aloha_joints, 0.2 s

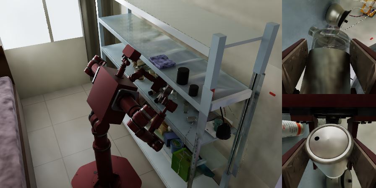R joints 153 -101 -95 -108 37 83 -90, 573 -23 147, 58 75 -31, 55 -8 83, 42. L joints 17 99 -47 -99 -31 66 -118, 614 -17 126, 46 -80 -38, 55 -8 83, 42. Base. Camera -421 -1361 1245, 41 72 -56, 87 -50 0
[0.291, 1.727, -0.820, -1.722, -0.538, 1.153, -2.051, 0.56, 2.664, -1.762, -1.653, -1.881, 0.651, 1.447, -1.564, 0.56, 0.000, 0.000, 0.000]

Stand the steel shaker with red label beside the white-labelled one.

[0.277, 1.748, -0.833, -1.718, -0.533, 1.203, -2.109, 0.36, 2.730, -1.752, -1.640, -1.852, 0.681, 1.525, -1.499, 0.36, 0.000, 0.000, 0.000]
